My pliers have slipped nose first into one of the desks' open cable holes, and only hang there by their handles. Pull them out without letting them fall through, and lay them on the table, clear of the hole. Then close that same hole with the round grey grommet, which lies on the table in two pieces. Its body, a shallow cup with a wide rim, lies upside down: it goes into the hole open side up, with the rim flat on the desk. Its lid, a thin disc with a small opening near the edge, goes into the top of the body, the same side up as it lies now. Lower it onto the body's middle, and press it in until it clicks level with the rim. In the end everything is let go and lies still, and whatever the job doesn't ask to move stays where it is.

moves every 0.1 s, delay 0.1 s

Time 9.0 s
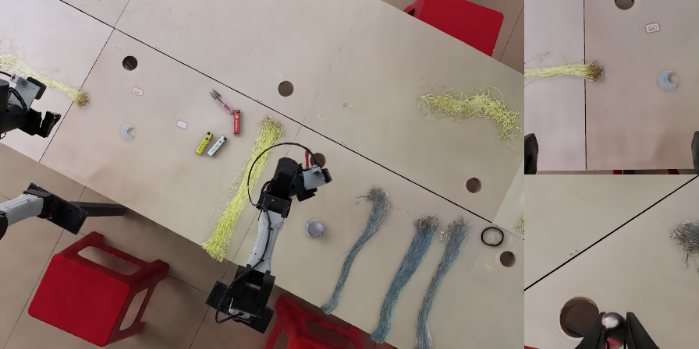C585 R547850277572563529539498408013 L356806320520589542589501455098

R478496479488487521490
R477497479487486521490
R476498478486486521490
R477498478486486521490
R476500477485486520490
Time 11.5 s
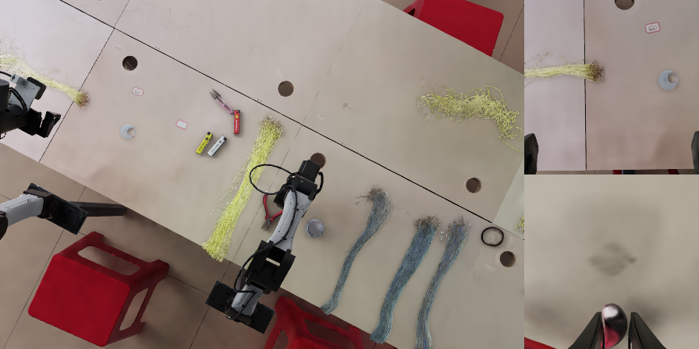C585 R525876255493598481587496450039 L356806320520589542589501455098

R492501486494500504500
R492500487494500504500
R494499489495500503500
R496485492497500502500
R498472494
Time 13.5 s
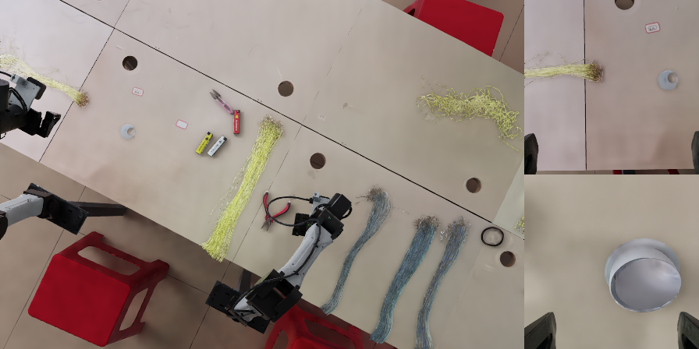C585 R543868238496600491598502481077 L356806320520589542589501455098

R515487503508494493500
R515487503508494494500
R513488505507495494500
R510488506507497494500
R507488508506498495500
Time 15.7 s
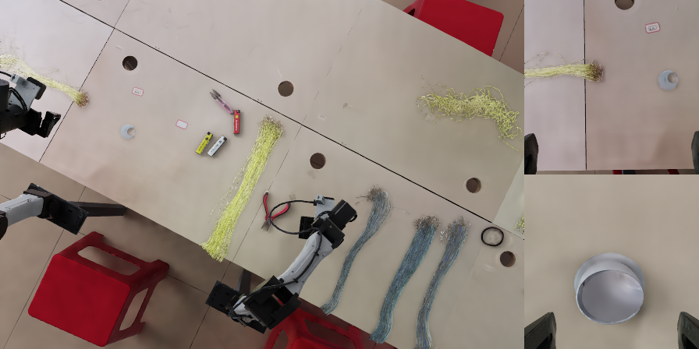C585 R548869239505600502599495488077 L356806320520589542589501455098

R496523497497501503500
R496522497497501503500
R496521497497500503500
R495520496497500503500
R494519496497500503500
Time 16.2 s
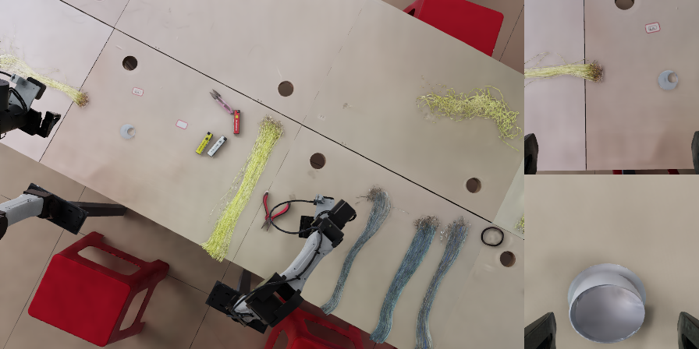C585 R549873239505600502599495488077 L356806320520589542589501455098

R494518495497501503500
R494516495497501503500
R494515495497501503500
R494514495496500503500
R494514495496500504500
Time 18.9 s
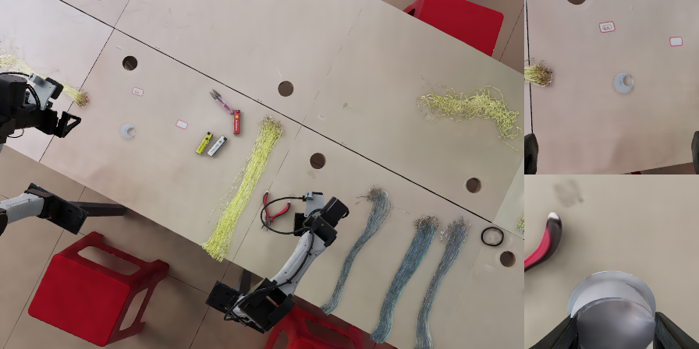C585 R535865245493599513600508496047 L371814318540588526585475455098

R469479535521491505490 L534512498490502484495
R473480532520491504490 L531510499491501485500
R471478535521491504490 L533511498490502484500
R470477536523491504490 L535510498490502483500
R473477533521492504490 L532509498491502485500
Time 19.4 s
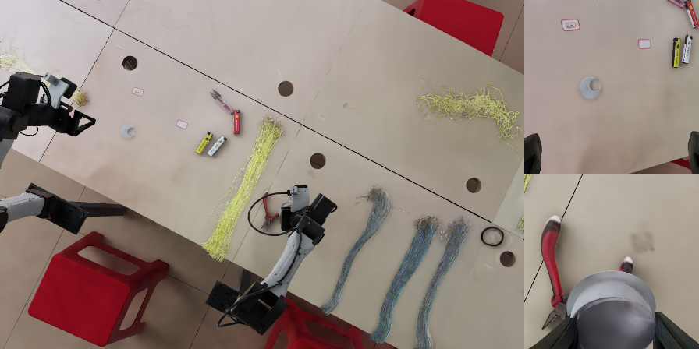C585 R524864254482594528598516508047 L380819317553583517580457457094

R471476536522491504490 L533509498491502484500
R470475538524491505490 L535509498490502483500
R473476534522492504490 L531508498491502485500
R470475535523492505490 L533508498491502484495
R470472539524492506490 L535508498490502483495
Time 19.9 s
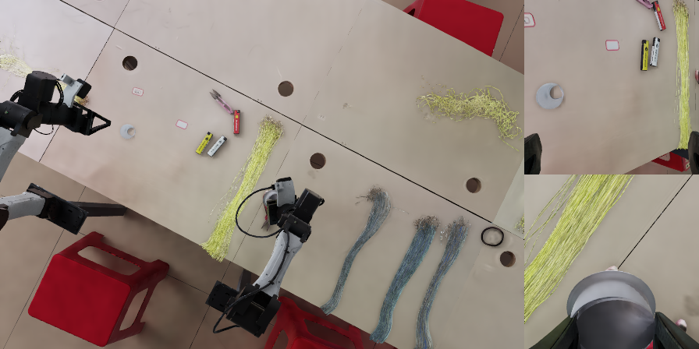C585 R512862262471586542595521522047 L390824317565575508571442461092

R473473536522493505490 L532507497491502485500
R471472537523492506490 L533508498490502484500
R469471538525492506490 L534507498490502483500
R472472534523493506490 L530506498491502484500
R470471536524492506490 L532506498491503484500
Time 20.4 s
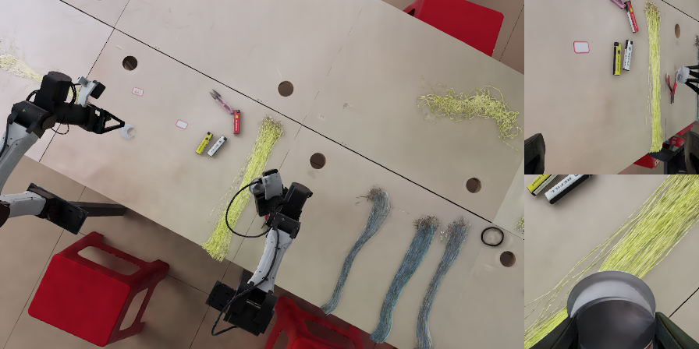C585 R500860272460574554591524535047 L401829316576565499561427468089

R470468539525492507490 L534506498491503483500
R473470535523492506490 L531505498492503484500
R470472536523491507490 L532506497491503483500
R468475536524491507490 L533504498491502482500
R471478532521492507490 L530502498492503484500
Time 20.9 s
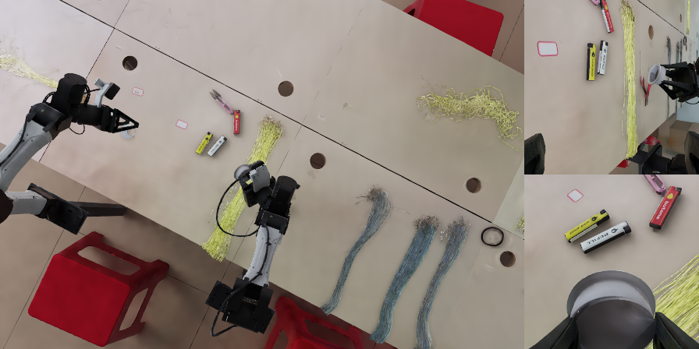C585 R489855282449558564585522548047 L411834315585551493548416475089

R469476533522491507490 L531502498491503483495
R469472536524491507490 L533501499491503482495
R472472533523492506490 L529502498492503484500
R469472533524491507490 L530502497492504483500
R468470533525491507490 L531500498492503482500
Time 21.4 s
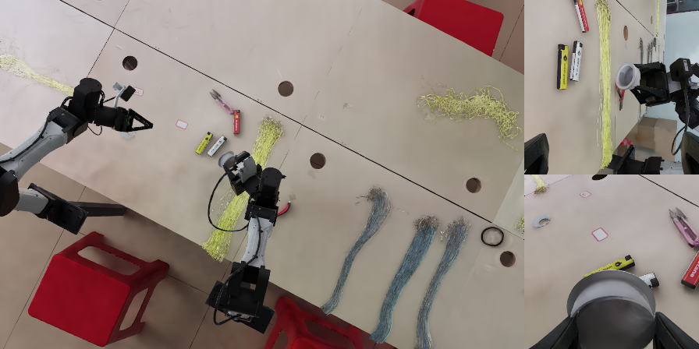C585 R477854291439541567578519559047 L421839315592537487535407486085

R472471530523492507490 L528499498494504483500
R470468531524491507490 L528499497493504483500
R472463532525492506490 L527496498494504483500
R473461533526492506490 L525496496495503483500
R480462525522494504490 L517494496497503487500
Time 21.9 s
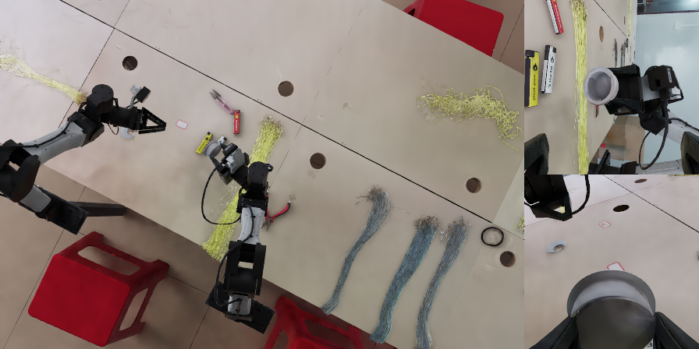C585 R466854300429524566570516569047 L432844315596520482519402496085

R484464521520495504490 L514492496498503488500
R486466519518496503490 L512491497499503489500
R486469519517496503490 L512496496498503490500
R486473516515496503490 L511499495498503492500
R488474513514496502490 L509497496499503493500
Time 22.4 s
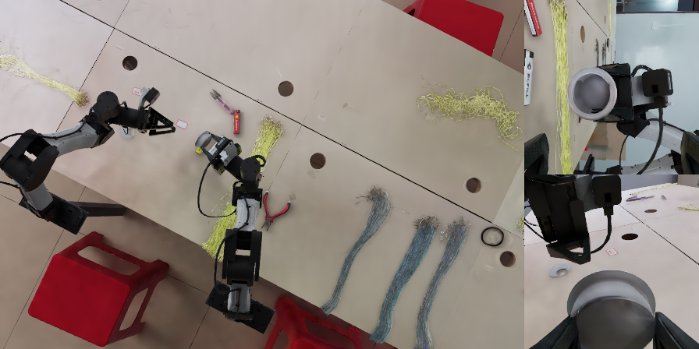C585 R461851305425513565566510574047 L437845314598509481510400501085

R489474513514497502490 L508495496500502493500
R490474512513497502490 L507496497500502494500
R490475512513497502490 L508497497500502494500
R490477511512498502490 L508498499500502494500
R493478509511498501490 L506497499501501495500
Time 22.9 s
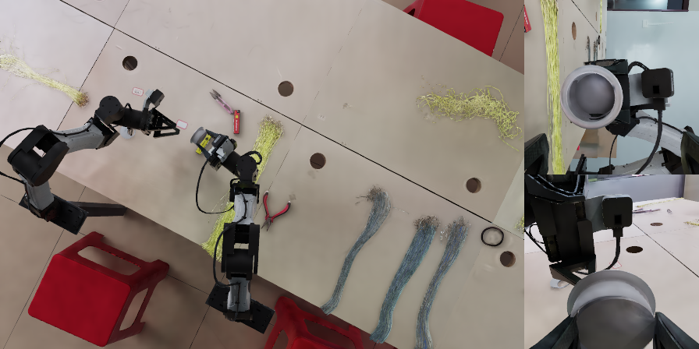C585 R458849308423507563564507577047 L439846313598504480505400504085

R494479507510499501490 L505494500502501496500
R496479507509499500490 L504492500503501496500
R497479507508500500490 L503493501502501497500
R497481507508500500490 L503494501502501497500
R497482506508500500490 L503495501502501497500
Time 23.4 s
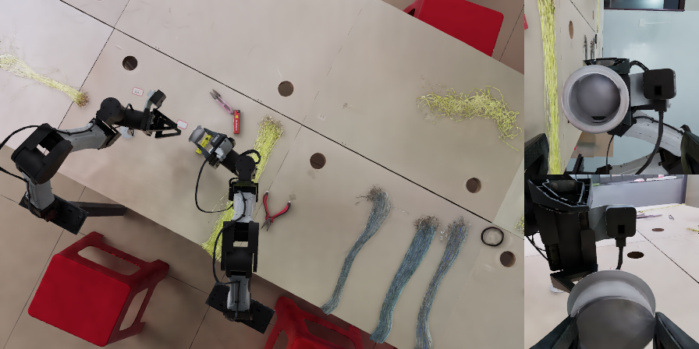C585 R457848308422505563563506577047 L439845313598502479503400504085

R498484505507500500490 L503496500502501498500
R499489503504500500490
R500495502
R501498501
hold
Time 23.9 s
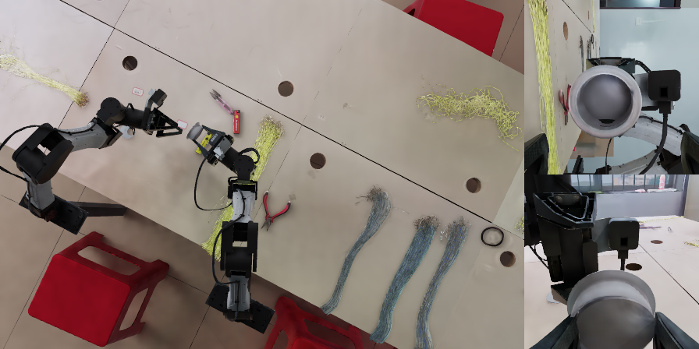C585 R456844310422501563563501578047 L440844314598501479501400502085

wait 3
L510502500
L518503501
L519503501
L517505501
L514505504498497502500
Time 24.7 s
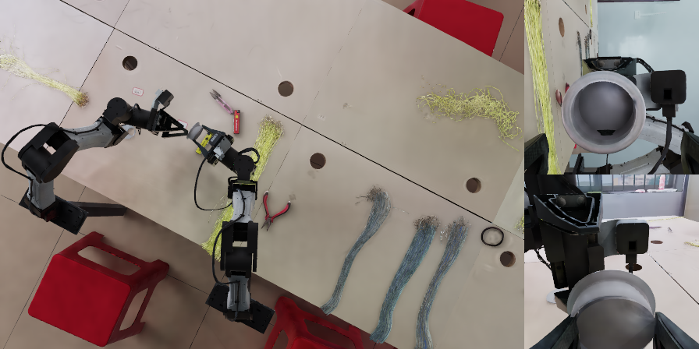C585 R456844310422501563563501578047 L445844312597500475500400501085

L514506505498497502500
L512506505498497502500
L510506504498497502500
L509506504498497502500
L509505503498497502500
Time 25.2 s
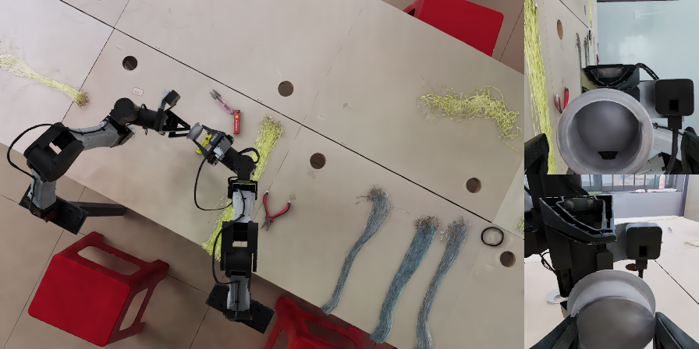C585 R456844310422501563563501578047 L450844312597500475500400500085

L508505503498497502500
L506504503498497502500
L505504503498497502500
L503504504498497502500
L502505504498497502500
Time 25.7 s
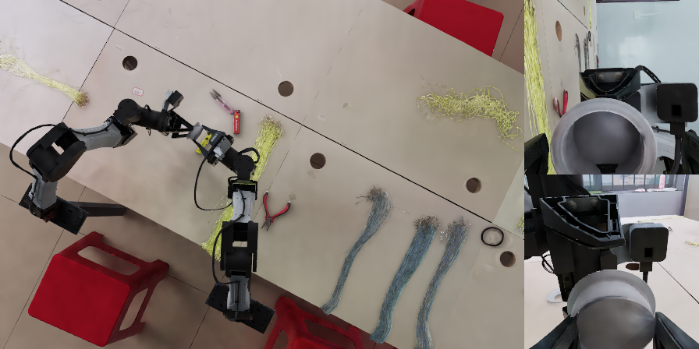C585 R456844310422501563563501578047 L452844312597499476499400500085

L502505504498497503500
L501505504498497503500
L501504504498497502460
L501502503499498501460
L501501502500499501460
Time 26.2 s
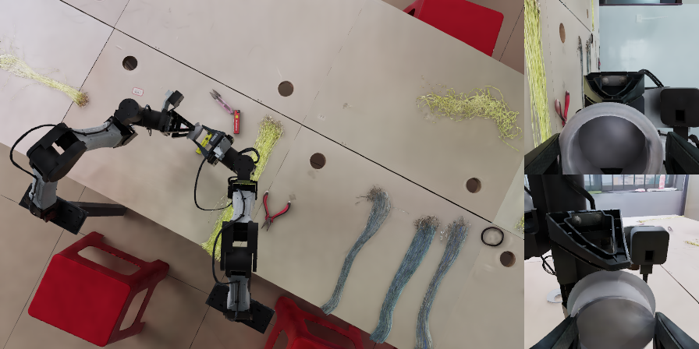C585 R456844310422501563563501578047 L452845313597501477501400502060

L501500501500499500460
L500500501500499500460
L500500501500499500460
hold
hold
R500500500501500500529
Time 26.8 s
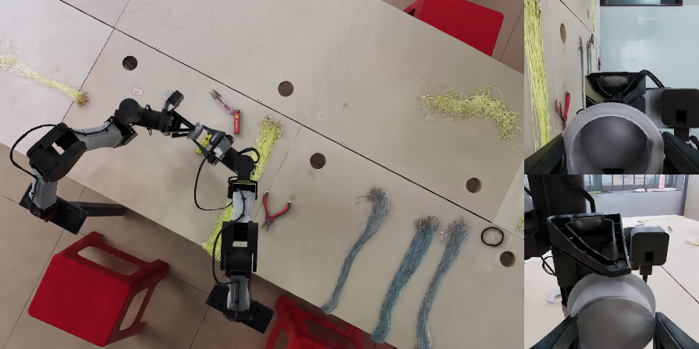C585 R456844310422501563563502578047 L452845313597501477501400502060

R500499500501500500529
R500499500501500500525
L499499498
L499499497
L499499497
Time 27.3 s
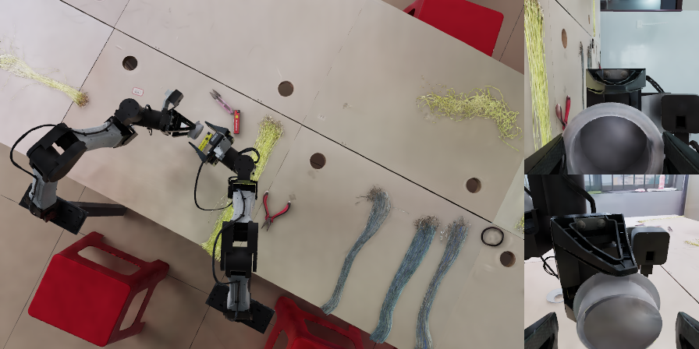C585 R456844310422501563563501578075 L452846314598501480502400502060

L499499497
L499499498
L499499498
R511501491 L492500502501501501490
R523501481 L485501507502501502490
R522502480 L485501507502501502490
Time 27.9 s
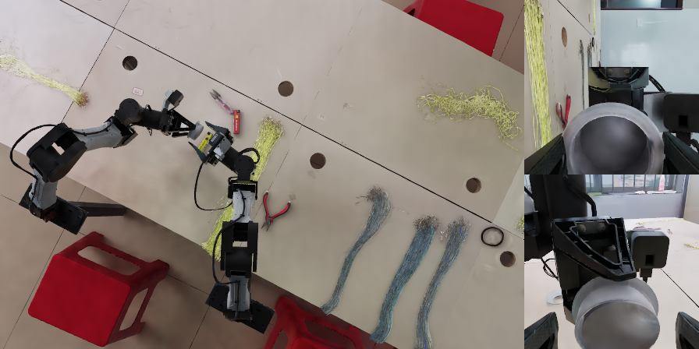C585 R458844308422501563563501578075 L452846313598502478502400502060

R528500475 L486501504505500505490
R528496473500499499500 L489500498508500508490
R525497470 L491498493509501509490
R524498471496500497500 L492502489512501512490
R520500472494501495500 L493510486513500516490
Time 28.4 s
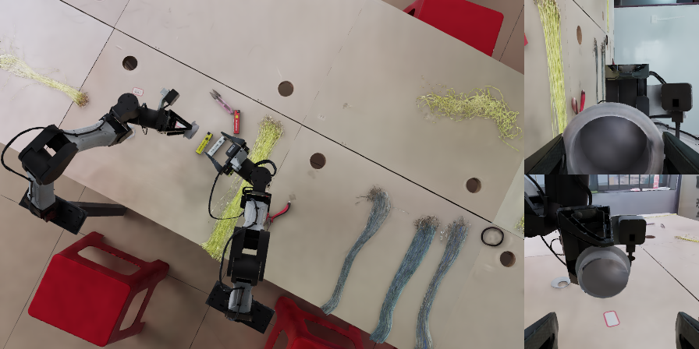C585 R471844300424502565565502576075 L449847314597512478511401494060

R516504473490502493500 L494516484515499519490
R514509475488503492500 L495518481516500521490
R513516476485505492500 L495519482517500522490
R512522476482506492500 L495517485518499523490
R512525476480507492500 L495514487519498522490
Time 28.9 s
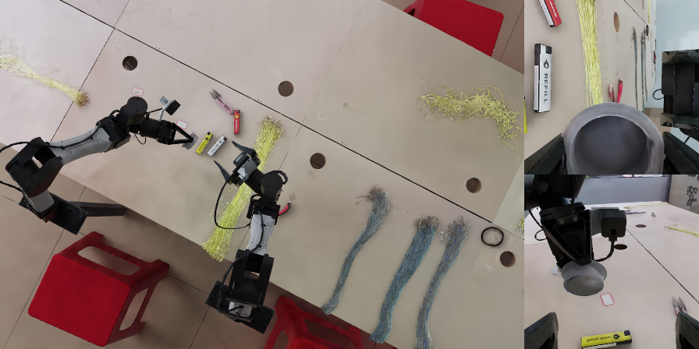C585 R477840293428514569569500572075 L448853305590538480534409478060

R513525477480507492500 L494511487520498522490
R513525476480507491500 L493511488520498522490
R512525475480508491500 L493510490520498522490
R512523475480508491500 L492509491520498521490
R512520476481508491500 L492509492520498521490
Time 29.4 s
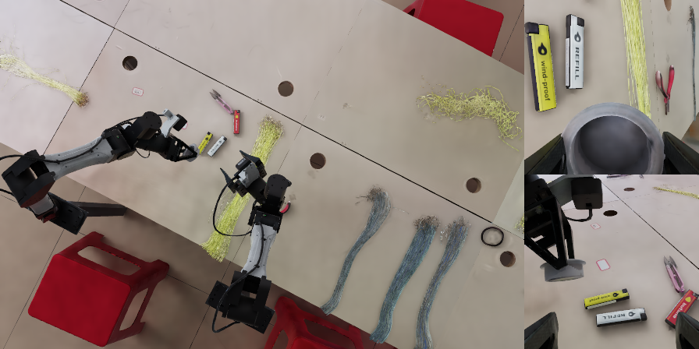C585 R482843287438533571576504565075 L448859296576564489555427459060

R512519476481508491500 L491507492520498521490
R513517477481508490500 L492506493521498521490
R513514478482507490500 L491505493521498521490
R514512478483507490500 L490507494520497522490
R514512477483508490500 L489510494520497522490
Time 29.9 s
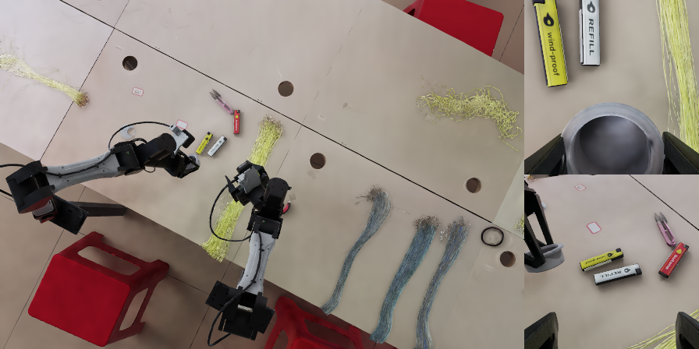C585 R486846281450553569583505556075 L448861288559581503568453444060

R514513476482508490500 L489514494520496523490
R514511476482508490500 L487520495519496525490
R513510476483507490500 L485521495519496525490
R512510475483507490500 L485521498518495523490
R512510474483507491500 L484521500517495521490
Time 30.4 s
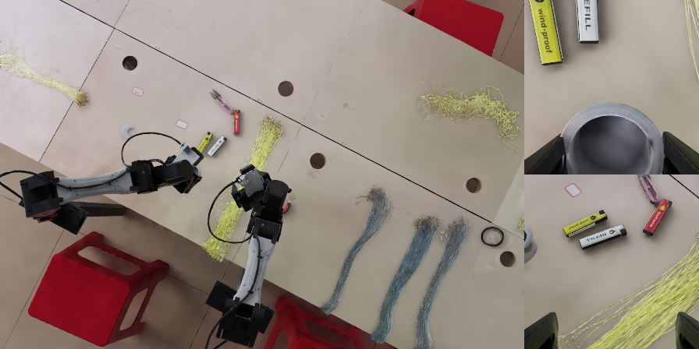C585 R492848276465569563589503546075 L449866281539590520574483435060

R512510474483507491505 L485526504512494515490
R512509474483507490505 L486530508509494511490
R512508474483507490500 L488526510506494507490
R511507474482507490500 L490523509505495505490
R506506479486505494500 L491516508504495504490
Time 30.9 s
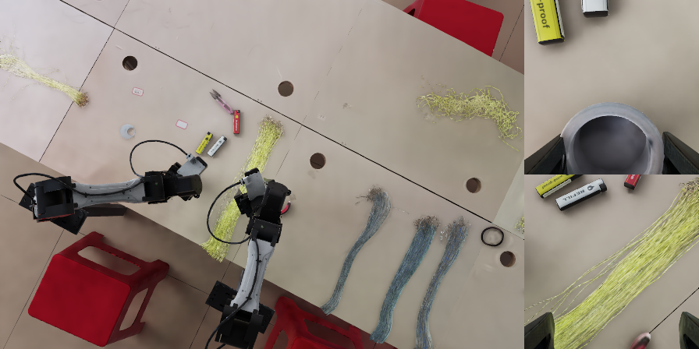C585 R497850270481582554593498537079 L447874280528592528576497435060

R502505484490503497500 L493511508503496503490
R499505487493501499500 L493508508503496502517
R497503490495500500500 L492508507503496502517
R496502492496500501500 L492508506503496503515
R496502492496500501500 L491508506502496503500
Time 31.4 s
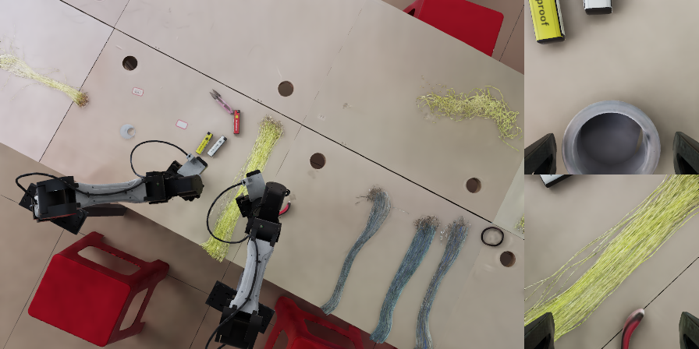C585 R499851267485586549594497535079 L447875280528591530576498435075

R496501494 L493506506502497503500
R497499496 L493506504501498503500
R499498498 L495491502
L495475501
L487468508
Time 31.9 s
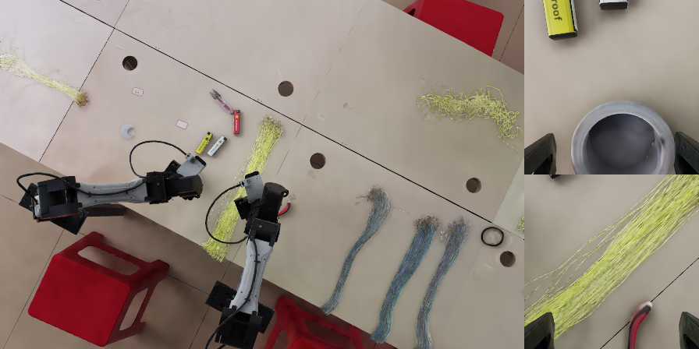C585 R498851266484587546594498535079 L445876281523592532578502437075

L482462515499500500500
R487503504 L473465523498500499500
R474506506499500499500 L465473527497502500500
R463508508 L461484524496504501500
R461511509498501499500 L463489521495505501500
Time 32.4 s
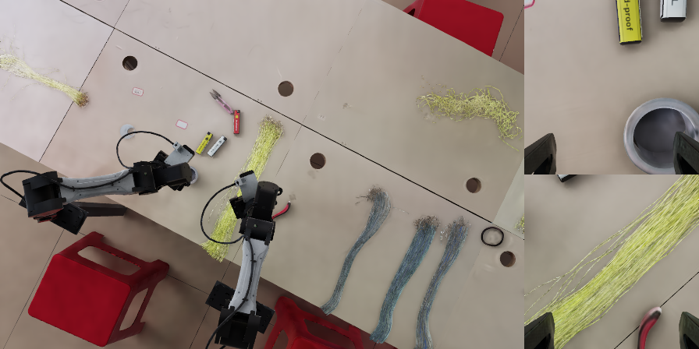C585 R490851267483588545593498538079 L433869290520593532580503440075

R465513508498503499500 L466489520495506500500
R467516508497504499500 L469487520495507499500
R467519508496505499500 L470486521496507498500
R467521509495505499500 L470486520496507498500
R466520511496505498500 L470487520496507498500
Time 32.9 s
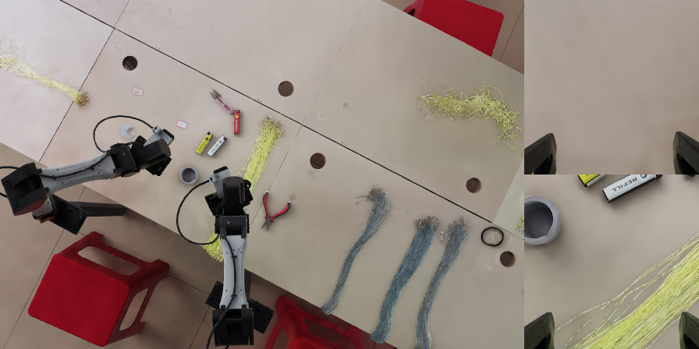C585 R473854269484589542592498539079 L417870301515595527580504440075

R466516514498504498500 L470487520496508498500
R466513515499504498500 L469488520496508498500
R466513515498504499500 L468489519496508498500
R469514514498504499500 L471489517496508498500
R474515512498504499500 L475490514496508498500
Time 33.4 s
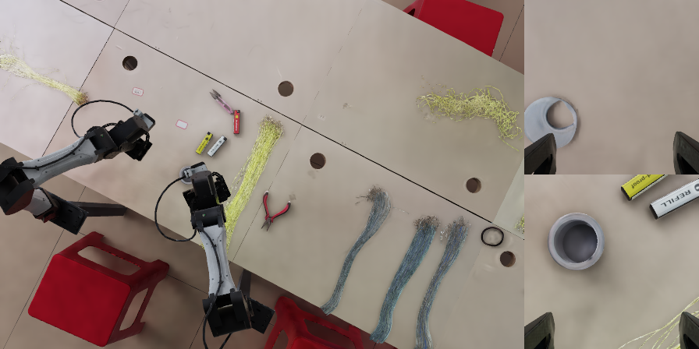C585 R457857272484591539592499539079 L402869311513596524580504440075

R480515509498504498500 L481490510497508498500
R485514508499504498500 L485490506497508498500
R488513508499503498500 L488490504497507497500
R492512507499503498500 L493489501498506497500
R495513508 L496491500499505496500
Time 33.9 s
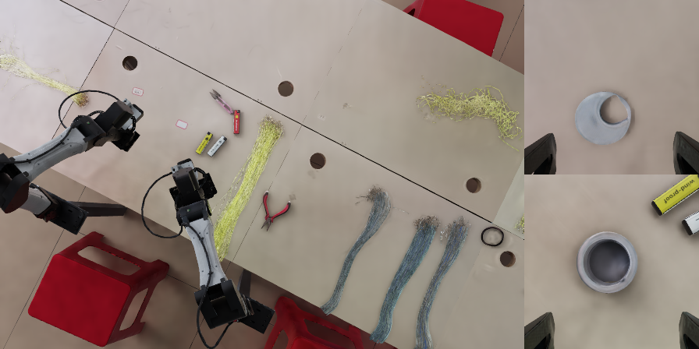C585 R449859274486591538593499537079 L394870317511597520578504438075

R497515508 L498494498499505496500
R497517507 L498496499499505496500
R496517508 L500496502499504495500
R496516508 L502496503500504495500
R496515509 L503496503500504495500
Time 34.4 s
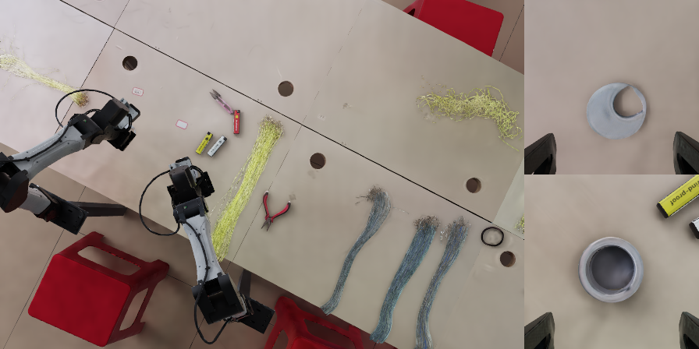C585 R448862275487592537593499536079 L391871317510598518577504437075

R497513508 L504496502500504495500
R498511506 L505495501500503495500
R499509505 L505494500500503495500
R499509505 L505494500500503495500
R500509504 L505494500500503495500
